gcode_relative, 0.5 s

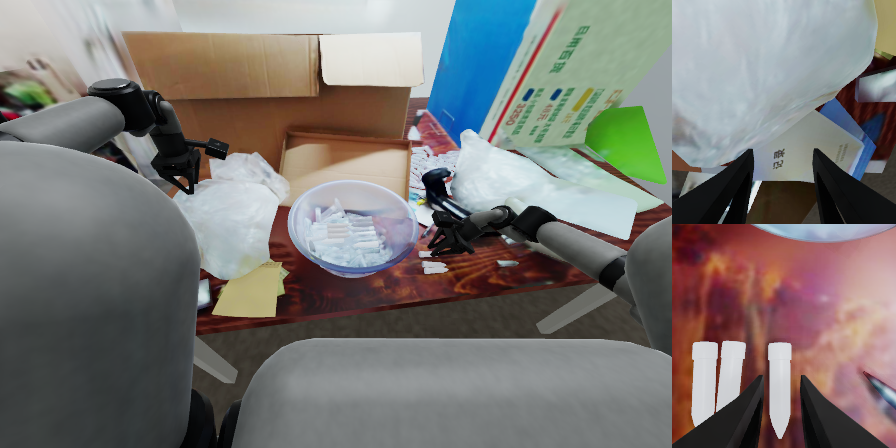R 489 -220 27, -2 62 -78, 100 2 0, 25. L 531 413 225, -1 4 -100, -99 -17 1, 40. Base. Camera 63 59 572, 70 0 -72, 0 -100 0

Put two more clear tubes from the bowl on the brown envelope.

T1 G91 G1 X-4.5 Y-11.0 Z41.7 A-0.7 B0.0 C-0.2 S26.3
T2 G91 G1 X-3.3 Y-53.9 Z-5.1 A-0.9 B-0.2 C-0.1 S39.8
M100 (base) 0.0 0.0 0.1
